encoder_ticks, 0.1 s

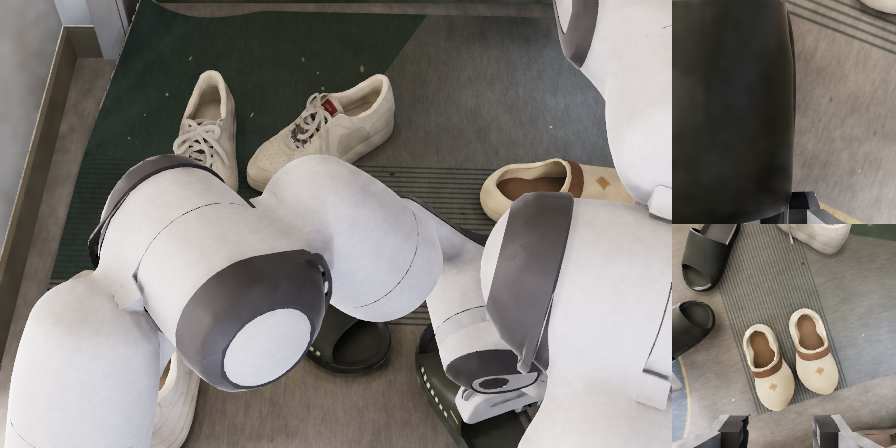R joints 1 4 -19 -104 1 107 -43, 555 -383 410, -1 1 -100, 94 -34 -1, 36. L joints -30 29 -30 -125 28 149 -55, 260 -281 98, 0 -2 -100, 33 -95 2, 5. Camera -170 -31 1133, 57 0 -82, 0 -100 0
2059,2092,1835,866,2064,3269,1554,36,1707,2377,1705,625,2362,3738,1421,5

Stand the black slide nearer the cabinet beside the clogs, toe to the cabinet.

2059,2092,1835,866,2064,3269,1554,38,1715,2384,1683,651,2364,3711,1500,0
